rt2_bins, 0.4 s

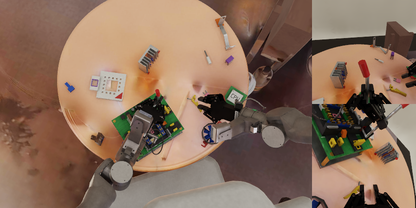R 347 -191 81, 62 60 -50, 75 -26 61, 18. L 387 -64 144, 69 -67 -25, -70 -71 -2, 6. Camera 113 32 1304, 22 -7 -97, -30 -95 0

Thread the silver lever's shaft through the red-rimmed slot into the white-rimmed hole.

0 128 128 128 128 128 128 193 129 129 128 125 135 129 255
